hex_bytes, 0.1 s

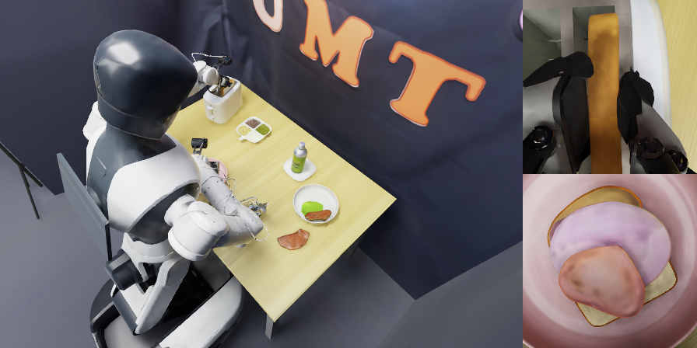R -249 1154 861, 1 81 58, 100 0 -2, 112. L -169 1070 1346, 38 71 59, 84 1 -54, 12. Camera 1256, 0 81 58, 100 0 0

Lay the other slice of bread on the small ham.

87E88077A7F180781D1208878047728027F8800E92
